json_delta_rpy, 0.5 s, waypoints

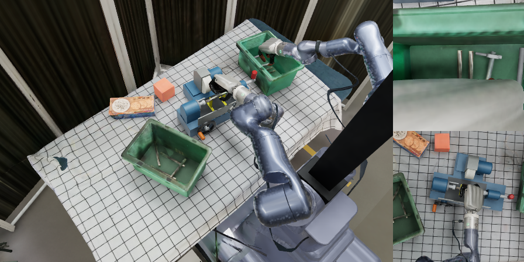R 531 -402 94, -5 15 -99, 98 -18 -8, 23, tips -12 95 116, -28 116 142, -27 72 89, -41 85 76, -54 84 63. L 495 -64 147, 19 10 -98, 92 -36 14, 24, tips 1 99 112, 18 122 136, 22 85 85, 38 88 75, 62 88 84. Camera -26 490 1081, 41 -34 -85, -63 -77 0

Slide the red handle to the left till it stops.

{"right": {"position": {"x": -15.6, "y": 40.1, "z": 71.4}, "rotation": {"roll": -4.0, "pitch": 1.4, "yaw": -0.5}, "grip": 0.35, "thumb": {"thumb_x": -0.5, "thumb_y": -1.1, "thumb_z": 1.8}, "index": {"index_x": -0.1, "index_y": 2.1, "index_z": 0.7}}, "left": {"position": {"x": -23.4, "y": 8.8, "z": 9.7}, "rotation": {"roll": 12.4, "pitch": 2.6, "yaw": -11.6}, "grip": 0.33, "thumb": {"thumb_x": 0.1, "thumb_y": -0.2, "thumb_z": 0.5}, "index": {"index_x": 0.0, "index_y": 0.5, "index_z": 0.2}, "middle": {"middle_x": 0.0, "middle_y": 0.0, "middle_z": -0.1}, "little": {"little_x": 0.0, "little_y": 0.0, "little_z": 0.1}}}
